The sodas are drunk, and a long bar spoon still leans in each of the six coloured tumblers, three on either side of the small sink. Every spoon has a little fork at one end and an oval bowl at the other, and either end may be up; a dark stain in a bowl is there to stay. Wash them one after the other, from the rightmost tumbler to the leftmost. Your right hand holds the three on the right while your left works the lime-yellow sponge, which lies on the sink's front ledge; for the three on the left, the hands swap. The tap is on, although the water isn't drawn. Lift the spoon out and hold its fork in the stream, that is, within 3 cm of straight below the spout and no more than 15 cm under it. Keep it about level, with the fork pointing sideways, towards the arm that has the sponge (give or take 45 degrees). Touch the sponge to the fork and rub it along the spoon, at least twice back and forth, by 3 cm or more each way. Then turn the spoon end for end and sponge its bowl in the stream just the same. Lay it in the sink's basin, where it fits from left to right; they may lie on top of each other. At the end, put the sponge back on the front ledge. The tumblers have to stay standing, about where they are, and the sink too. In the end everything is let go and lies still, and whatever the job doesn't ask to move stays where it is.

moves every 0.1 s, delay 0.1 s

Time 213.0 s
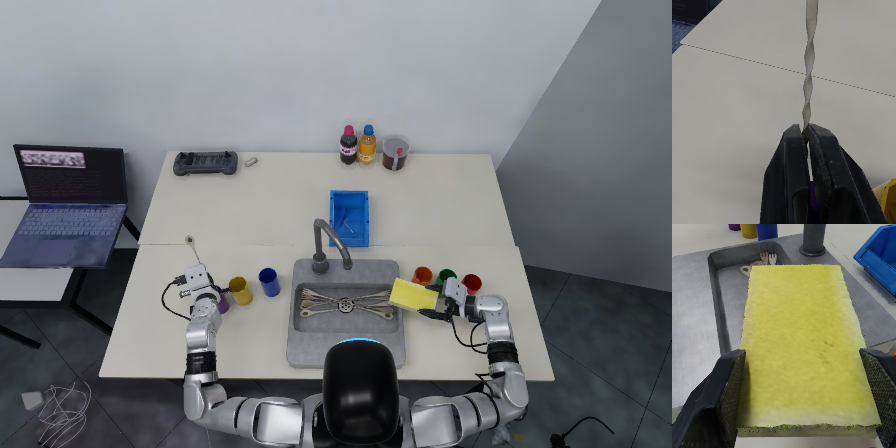C557 R554737346409534526528501596057e587717288 L411742370462546580590501543004e433721283

hold
L500495501501500501497
L501491502502500501497
L501470503507500503497
Re502494501 L499449504510500504497
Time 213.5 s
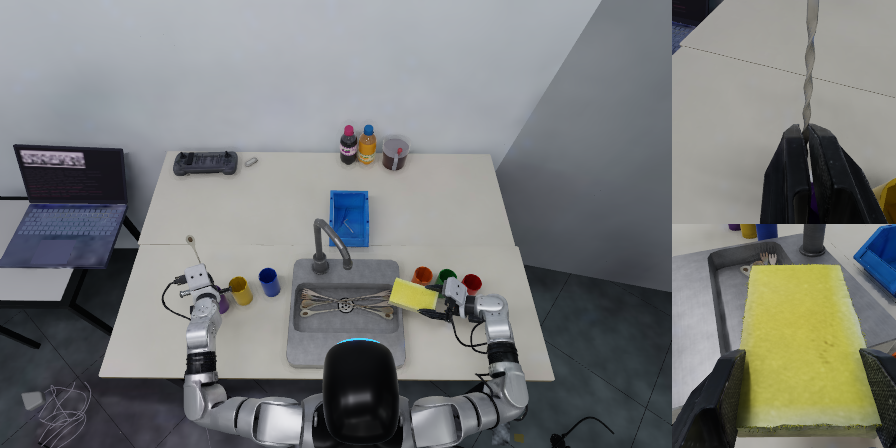C557 R554737346409534526528501596057e587716288 L411739370461544581590502543004e433719283

Re502494501 L500433504511500503497
L500429503508500502497
R493501502500499500490 L502441501505500501497
R488501504 L502456499
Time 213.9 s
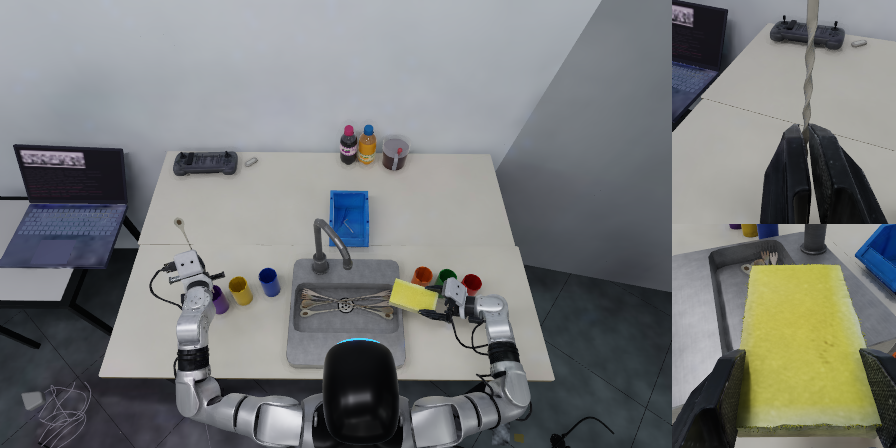C557 R554737346409534526528501596057e587716288 L411714372459531586590501543004e431714285

R477504504500497499490 L509479498504497496496
R470508504500496499490 L516491498508494494496
R466509504500495499490 L536495497518491490496
R466510505500495499490 L548491496527487487496
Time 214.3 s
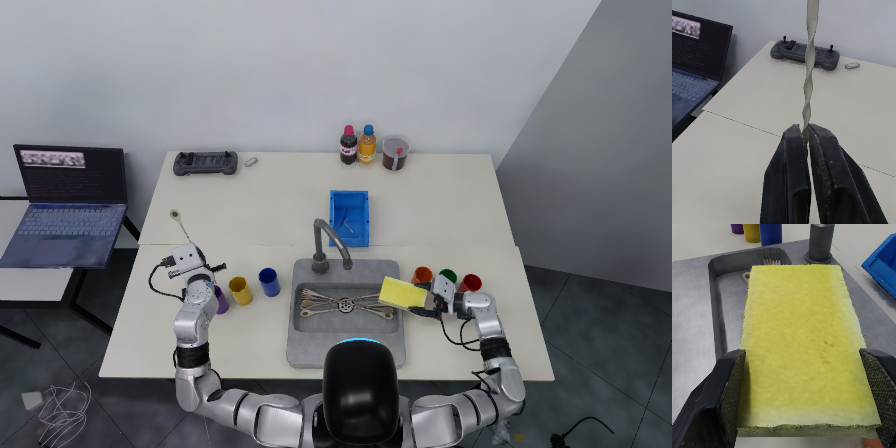C557 R545738348408533523524501597057e585718291 L416710372454527585586492550004e435718288

R466510505500495498490 L558489494533488485496e542560514
R466510504500496498490 L558488492535488485496e552554511
R466510504500496498490 L557493490533493484496
R466510504500495499490 L556496490532498484496
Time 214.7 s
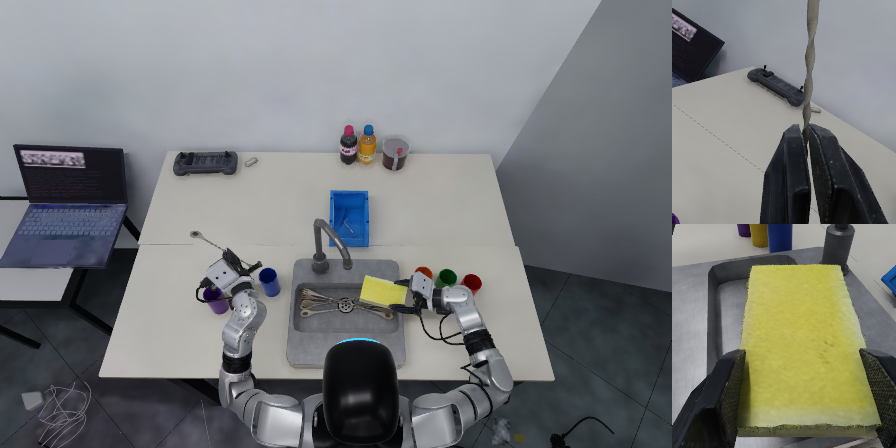C557 R533741350407533519520500598057e581721296 L436708370446506584573452550004e450736290

R468509504500495498490 L556504490529506481496
R471509505500496498490 L557507491527511480496
R475505504499498498490 L555512490523518476496
R478501503 L554517490520523474496
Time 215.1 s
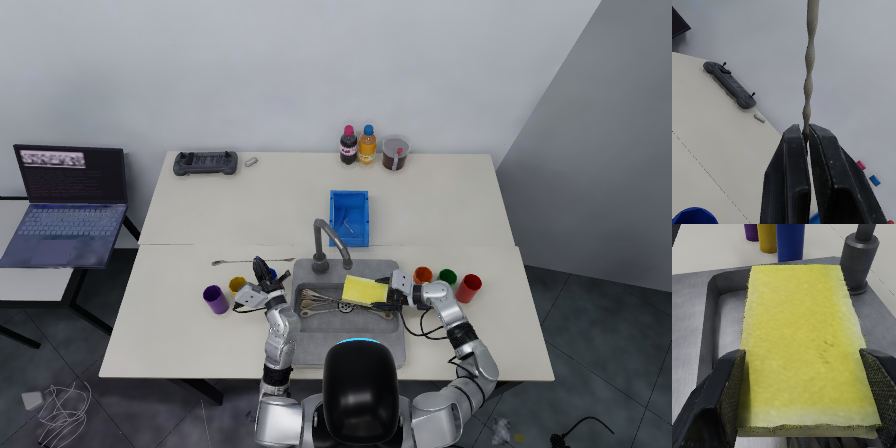C557 R522743353407533514515500599057e576723301 L453712366453494588558422525004e466746283

R479496502 L552524490514528470496
R477492502 L552528490510531468496
R482493501 L546525491506530470496
R488496500 L542522491504528472496
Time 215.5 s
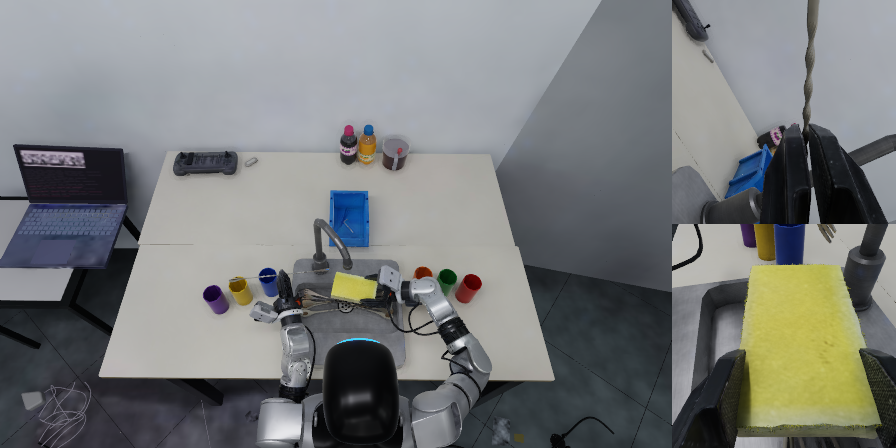C557 R516741354407534515516500599057e574723304 L467723363479495598531405502004e472748272

R492498498 L532512494502520481496
R494498498 L524506496501514488496
R495498498 L517500498501508494496
R495498498 L513499498501505497496e506500498
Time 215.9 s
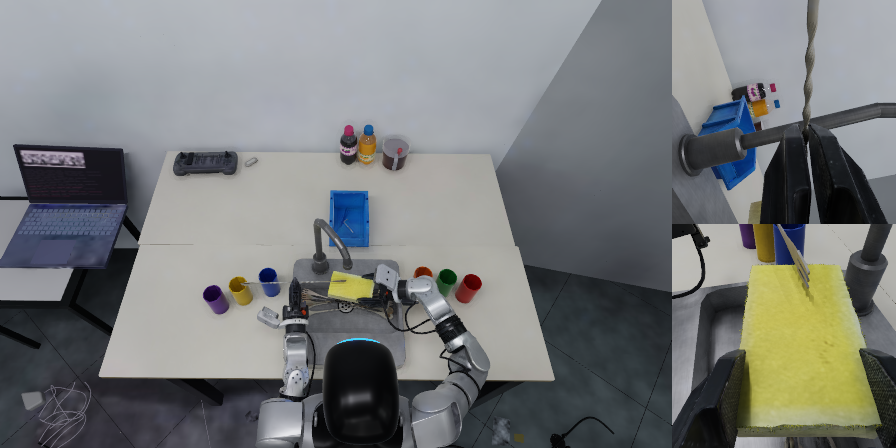C557 R515741354407535515516501599057e573723304 L473727362493496600515401497004e472748267

R495498498 L512499499501504498496
R495498498 L511499499501503498497
R497498498 L510498498501503499496
R498499499 L510498498501503499496
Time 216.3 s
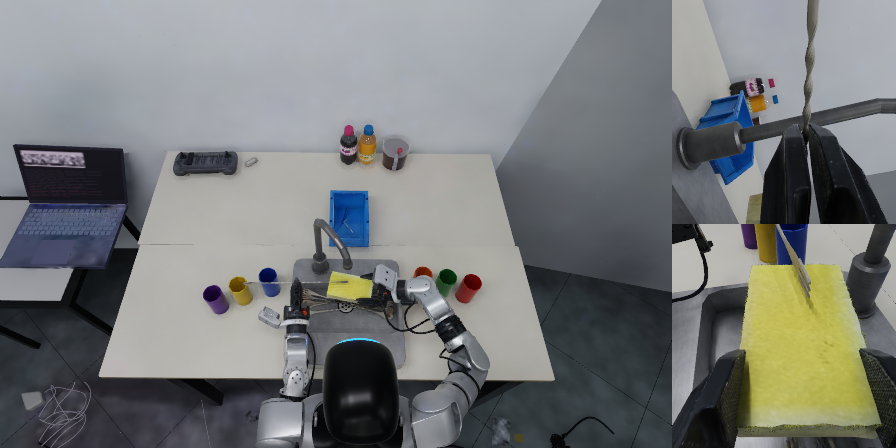C557 R514740354407535514515500599057e573723305 L474728362494496600514401497004e473748267

L508497499501503499496
L506497499
L503498499
hold
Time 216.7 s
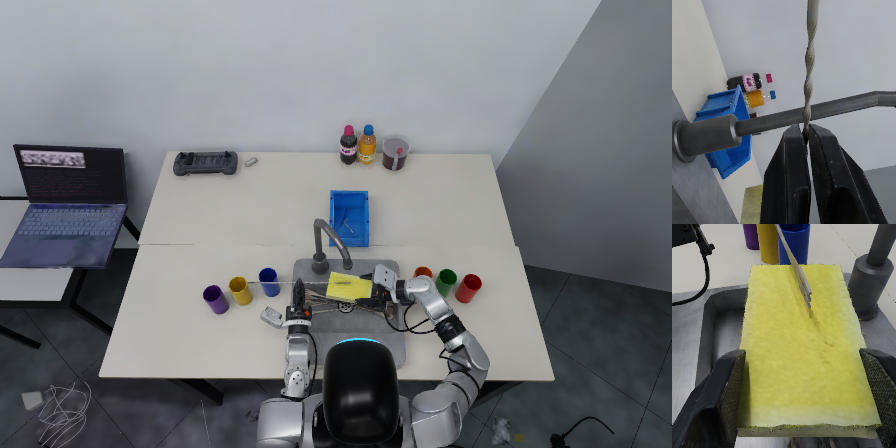C557 R514740354407535514515500599057e573722305 L476727361496495600514401496004e473748267

hold
hold
R493495500
R485490499
R480488497
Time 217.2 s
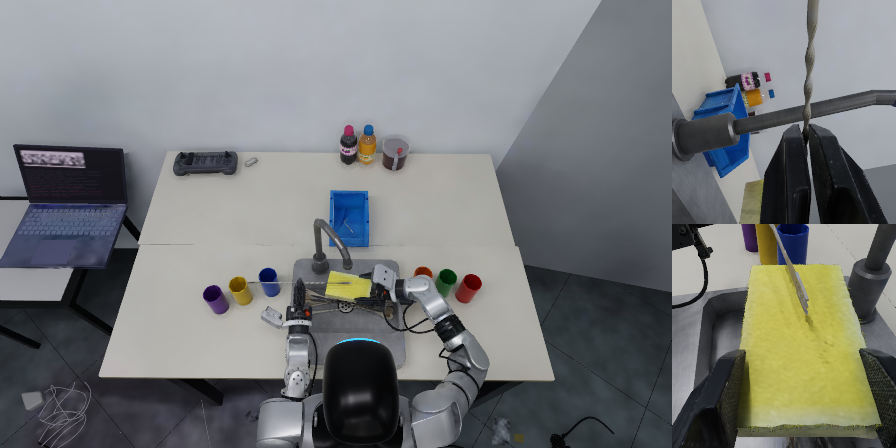C557 R512738354407534514515499599057e572722305 L476727361497495600513401496004e473748267

R480489497
R501493498
R521496500
R534497502 L500502501
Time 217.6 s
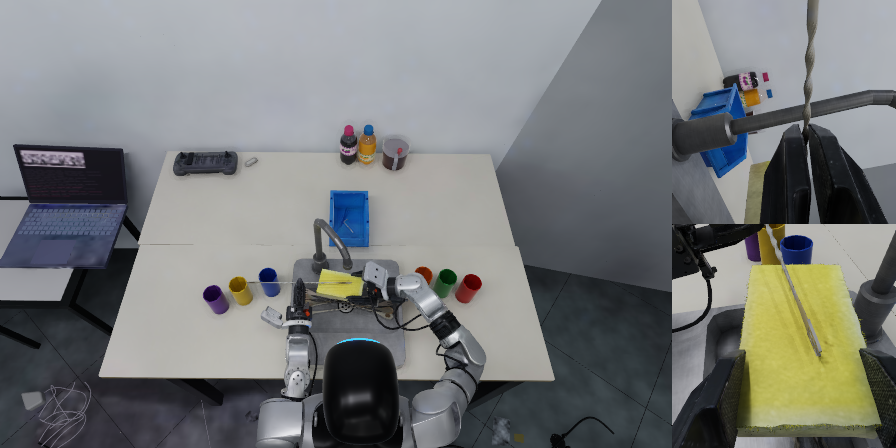C557 R511736353408536513514501599057e572721306 L477726361497494600513401495004e473748267

R538497504 L499502501
R512496503 L499502501
R486496501
R468497499
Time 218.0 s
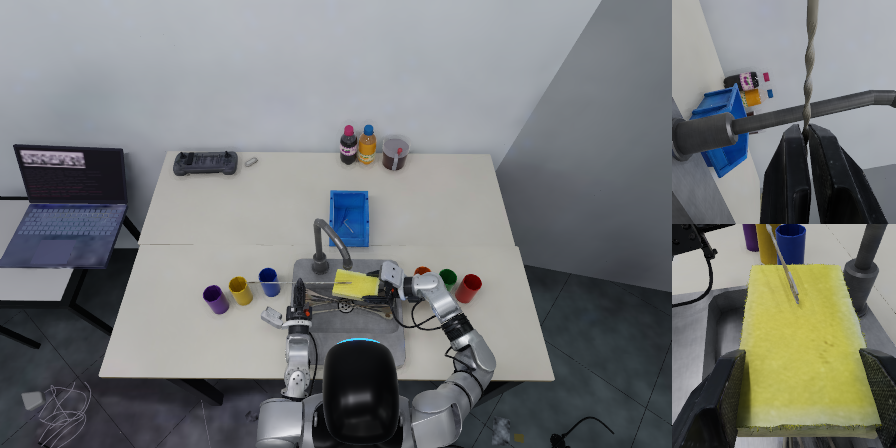C557 R516736354407535514515501599057e574720305 L476727361496494600513401495004e473748267

R462497497 L502501500
R489498499 L502501500
R517498500
R535498503
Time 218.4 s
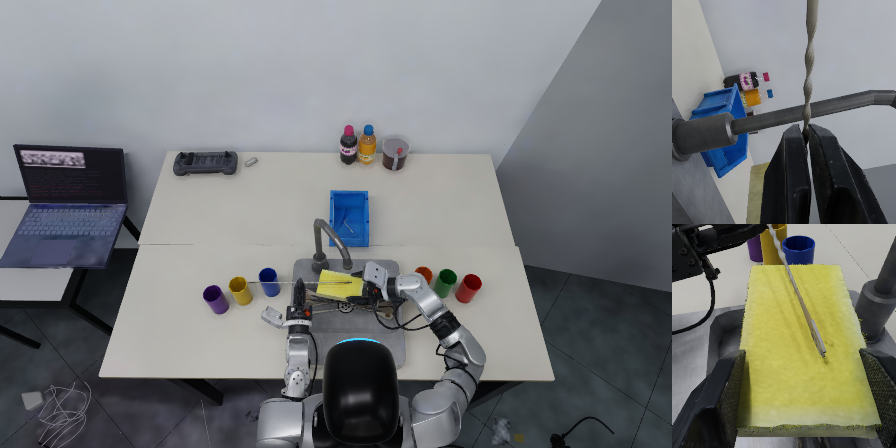C557 R510736353407536513514501599057e572721306 L477727361498495600513401495004e473748267

R539496505 L498500500
R512496503 L498500500
R485496501
R467497498
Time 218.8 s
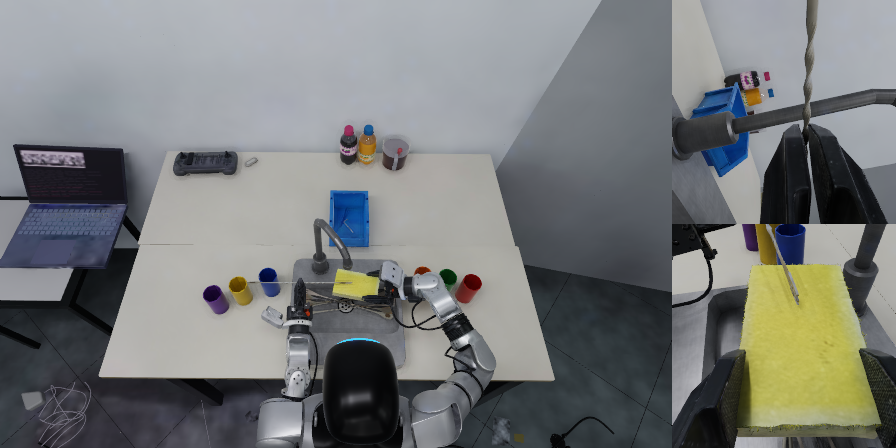C557 R516736354407535514515501599057e574720305 L476727361496495600513401495004e473748267

R462497497
R489497499
R517497501
R535497503
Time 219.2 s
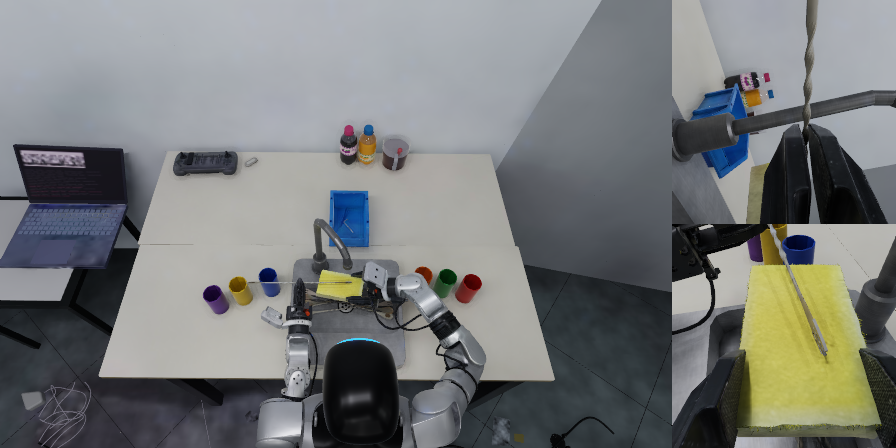C557 R510736353407536513514501599057e572721306 L477727361498495600513401495004e473748267

R539496505e512499489 L497500500
R530500502e508503490 L498498498501500501497
R524505501 L499496497502501502497
R526513497 L501490492506504507497
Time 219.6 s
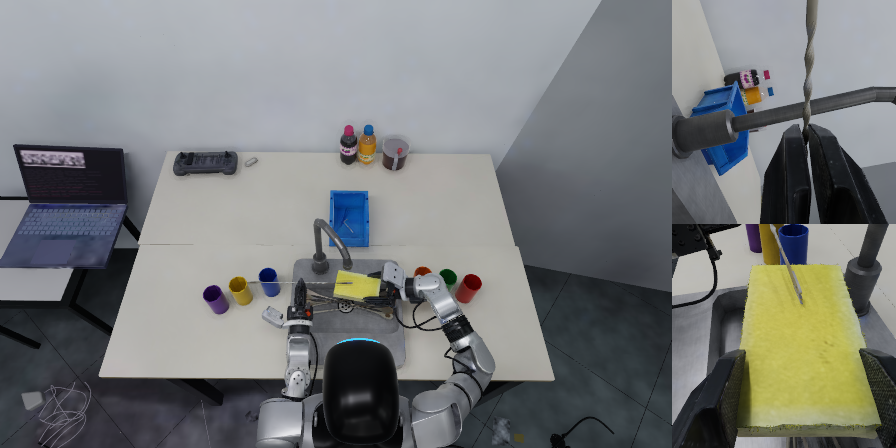C557 R520737353407534513514502599057e576721302 L477727361498495600514401495004e472748266

R531520494 L503483488510508511497
R524516496 L504478487512508525497
R514508499 L505476488513506536497
R507503501 L505478491514502550496
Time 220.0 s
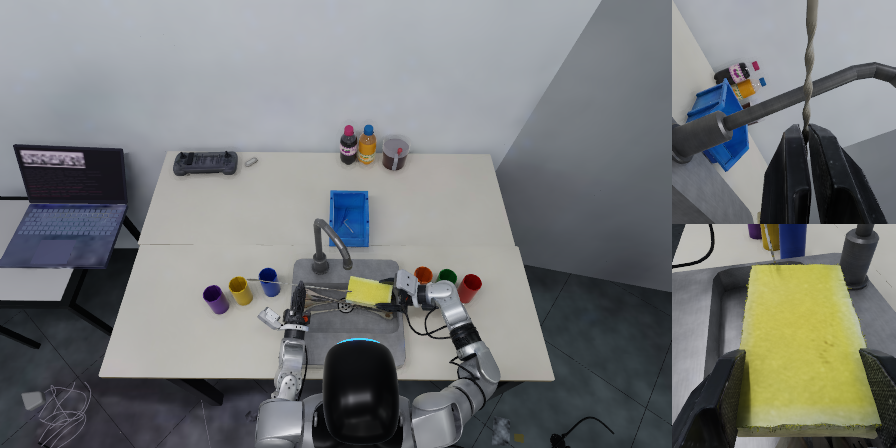C557 R527742351407533513514501599057e577723299 L479722357510485598540410483004e464746265

R506502500 L504482494514499556497
R505502500 L503489498512496558497
R505503500 L501492502512493557496
R504503500 L499496505512492556496
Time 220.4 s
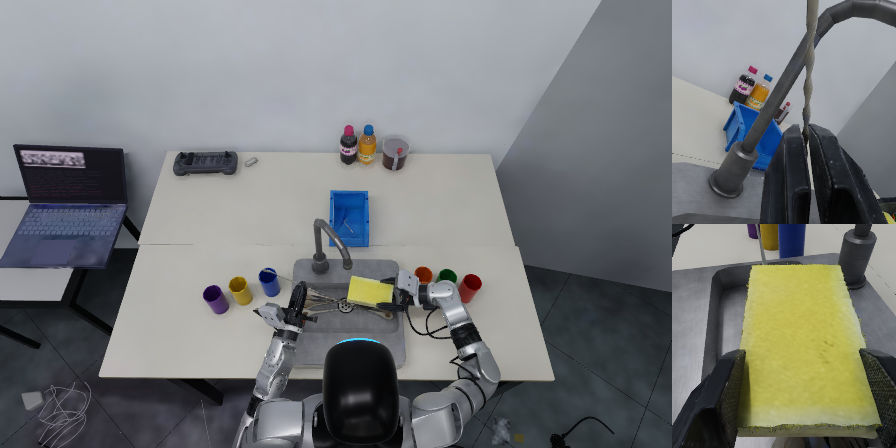C557 R528742351407533514515500599057e578723299 L481719356519483597588460475004e452742267

R503502500 L500497506512493556496
R502501500 L500498506512495556496
L499498506513495556496
L498498506514496556496
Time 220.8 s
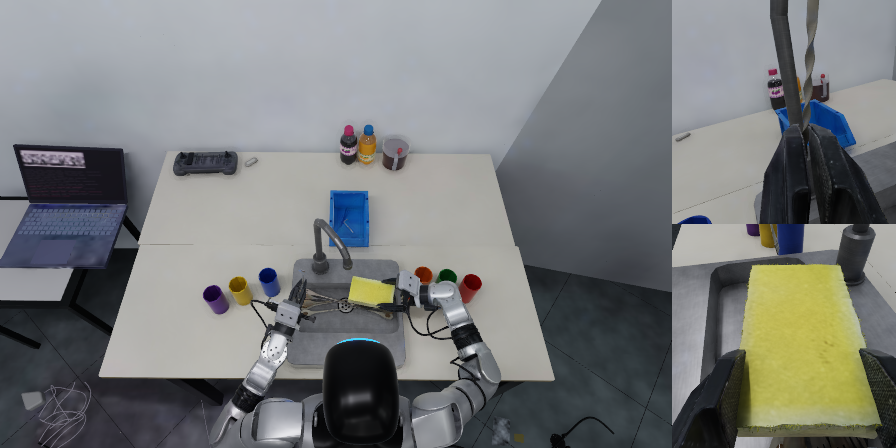C557 R528742351407534514515500599057e578723299 L483721358526485595593530479004e442735272

L498498507514497555496
L497503511511497554496e485477519
L496508514507496552496e490480523
R494499501 L494513518504495551496
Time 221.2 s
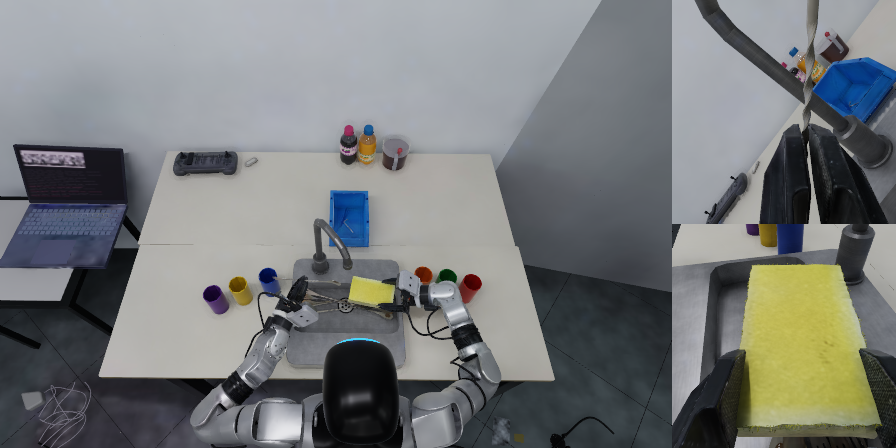C557 R529742351407534514515500599057e578723299 L484724361533493594554583487004e436726279

R488498502 L492516520501495551496
R471495505 L491518521498495544496
R456493506 L488520520495494537496
R461495505 L489514515495494523496
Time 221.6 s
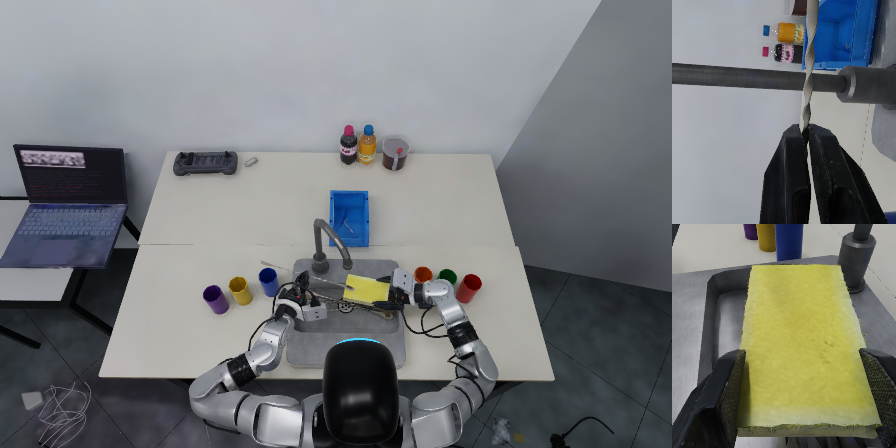C557 R521740353407533514515500599057e576723301 L484732367531512594503599486004e435721288

R474498503 L489507511497494512496
R487500501 L491499507500495504496
R492500500 L494493506502497502496
R495499499 L495490506503498501496
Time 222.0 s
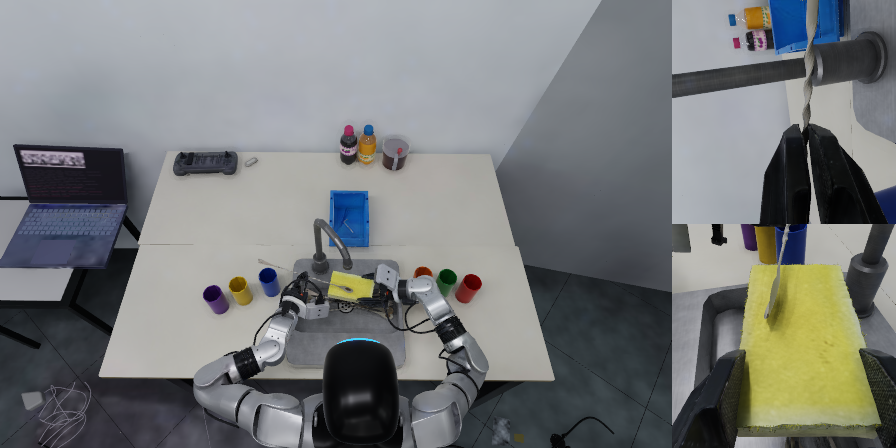C557 R515740354407534514516501599057e572724304 L482737368526521594493598481004e436720292

R496499499 L495489506503498500496
R496499500 L495489506503498500496
R496499500 L496488505503498500496
R497499500 L496490504503498500496
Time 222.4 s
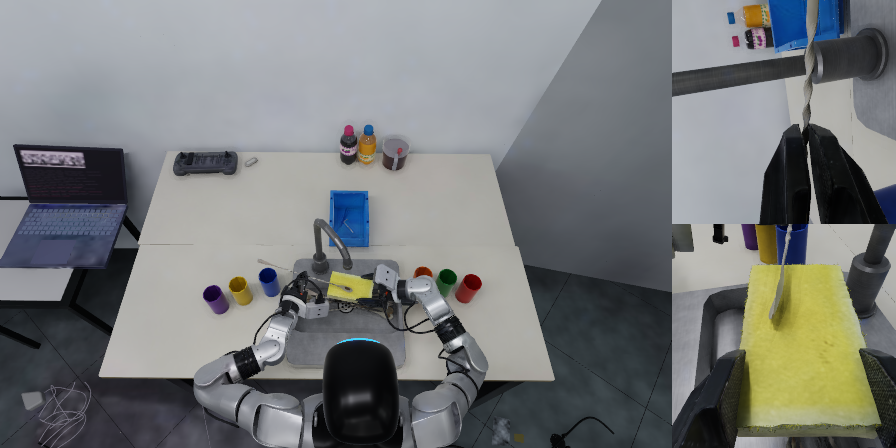C557 R514740354407534514515501599057e572724304 L481736369525520595493598481004e436720292

L497493503
L499496502
L500498501
hold
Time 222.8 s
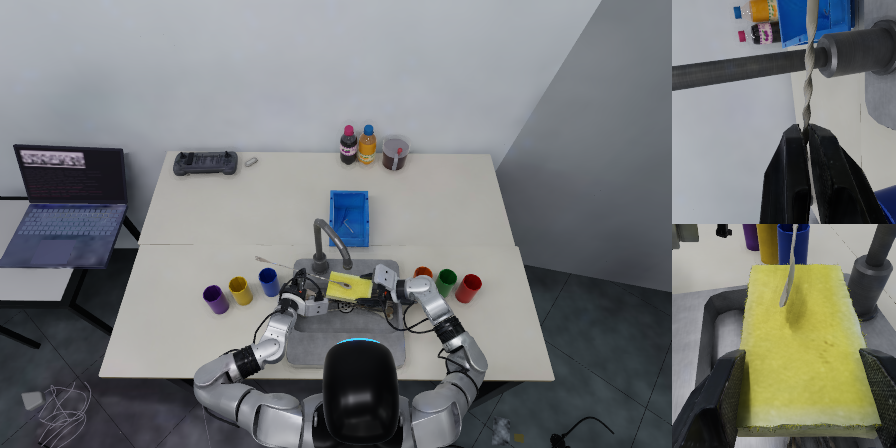C557 R514740354407534514515501599057e572724305 L481734370524518595493598483004e436719292

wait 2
R493496500
R486492500
R482490499
R481489498
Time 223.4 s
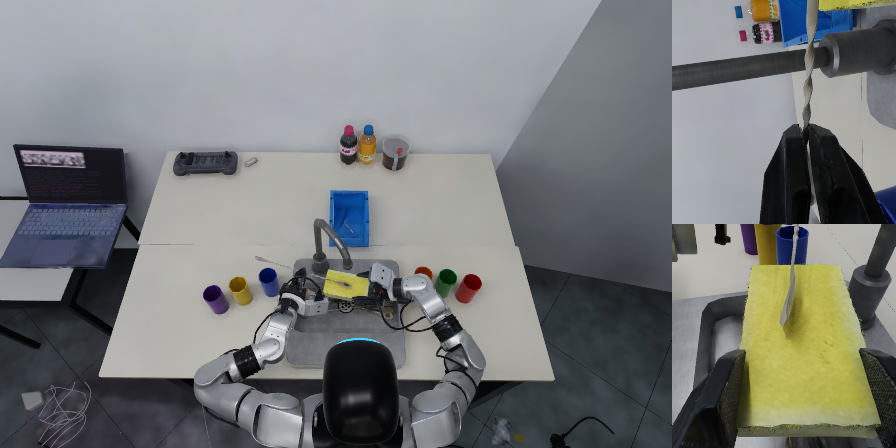C557 R510738354407535514515499599057e571723305 L481734370524518595493598483004e436720292

R501493494
R520496491
R532497489
R534495490
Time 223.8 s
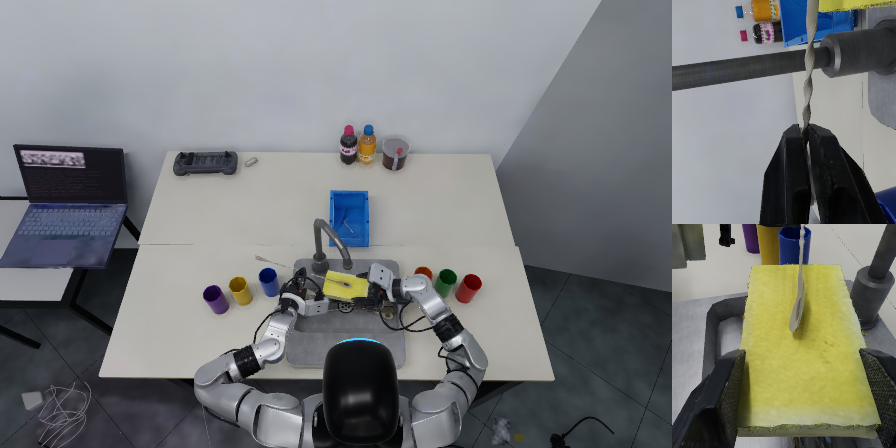C557 R515738352408536515516500599057e573722305 L481734370524518595493598484004e436720293

R508494496
R483494504
R467496507
R465499509
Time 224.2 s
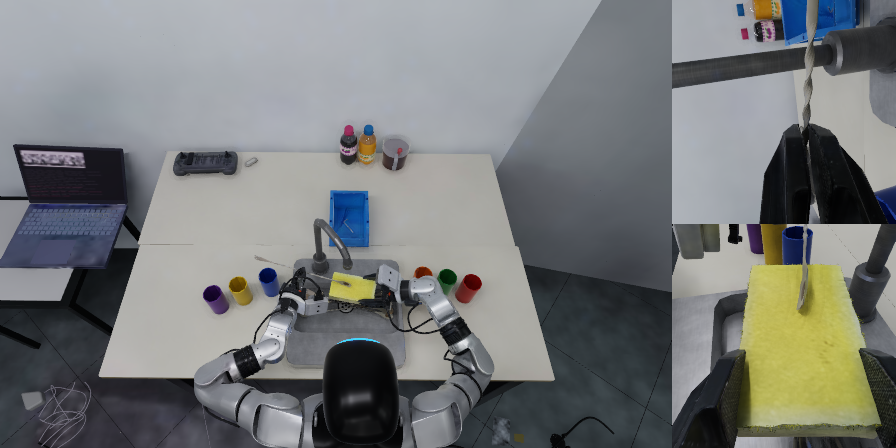C557 R513736352407534513514501599057e574722304 L480734370523517596493599484004e436720293

R491499503
R518500497
R535499492
R535495490
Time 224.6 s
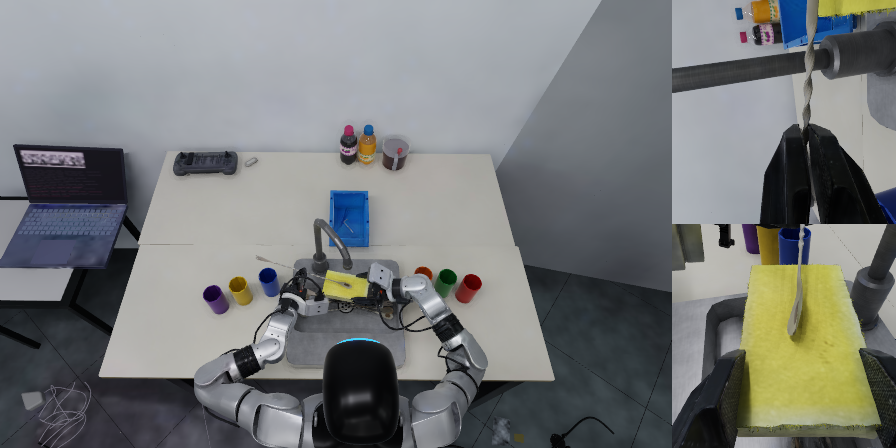C557 R515738352408537515516500599058e573722305 L481734370525518595493598483004e436720293

R508493496
R482493503
R466496507
R465499508
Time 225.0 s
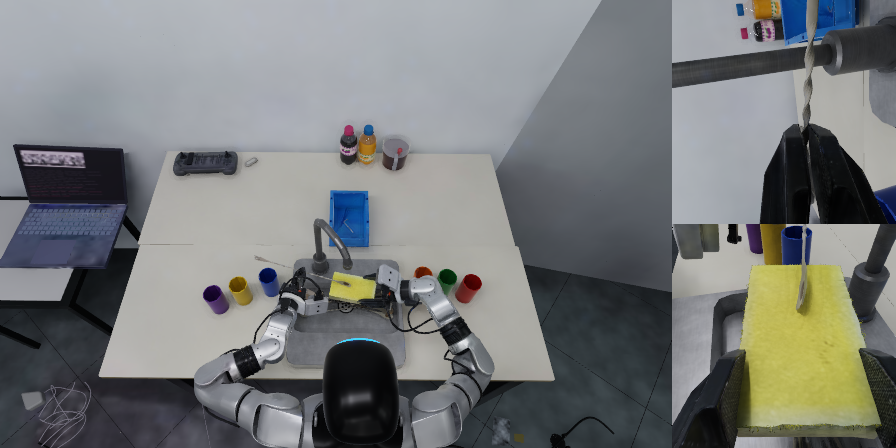C557 R513736352407535513515501599058e574722304 L480734370523517596493598484004e436720293

R492499503
R518500497
R534498492
R535495490
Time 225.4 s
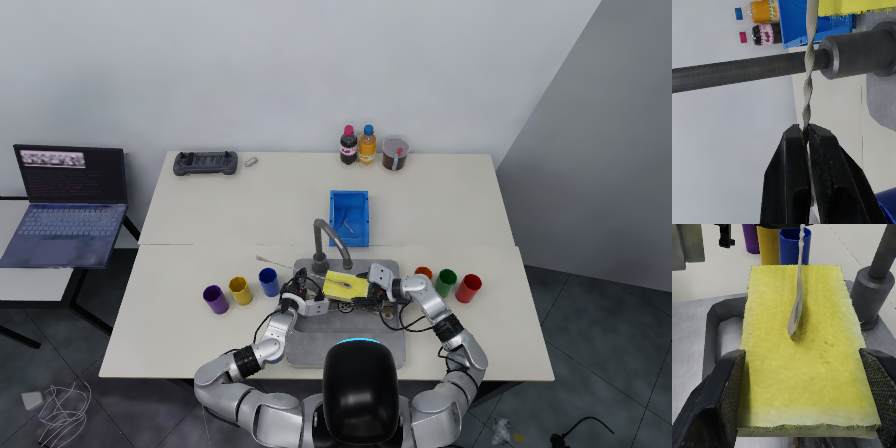C557 R515738352408537515516500599058e573722304 L481734370525518595493598483004e436720293

R525499488501498502490
R515504488501498502490
R520508473501496502490e514507474 L502502500499500500496
R531509459500495501490e522504461 L506505499497500501496
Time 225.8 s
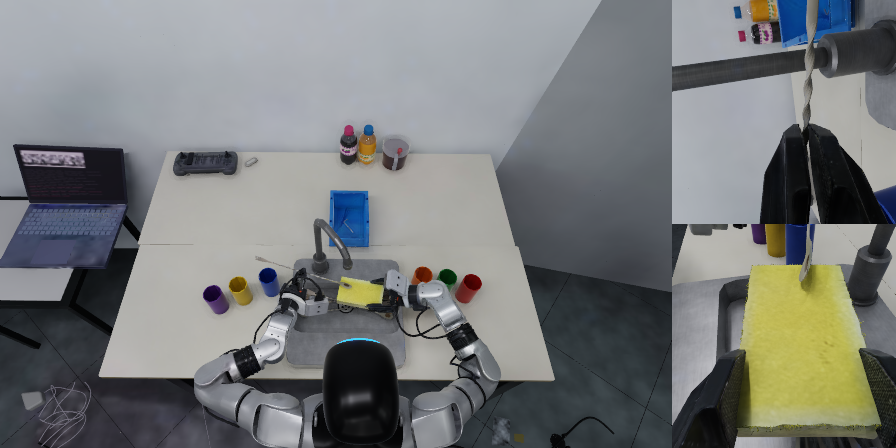C557 R523740347407535512513501599058e579722296 L481735370524519595493598482004e437720293

R530509450502493500490 L515514497492500503496
R522506449503492501490 L523520496489501505496
R503510453503491502490 L530529494484501507496
R490513459503491502490 L532535492481499508496
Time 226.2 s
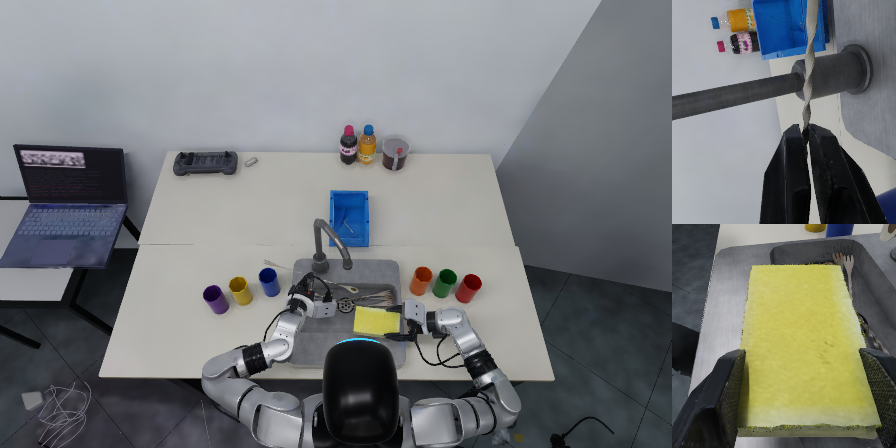C557 R531746329406535504506502600058e585724283 L488742368524533591488594469004e442722299

R483515470502493501490 L532537489479497506496
R483518475500494500490 L529538487478495505496
R489519484499497499490 L527537486477493504496
R495520490 L527535485477491503496
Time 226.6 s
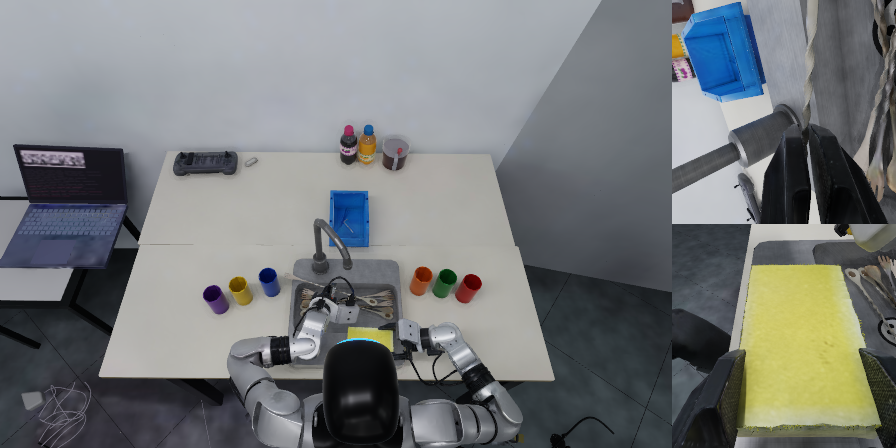C557 R526750321406534499498498600058e585726278 L501757362518558579485581444004e454725307

R500519494 L522531486480491502496
R502518495 L518527488482491501496
R502513495 L510517493489493501496
R501509495 L506508497494496500496
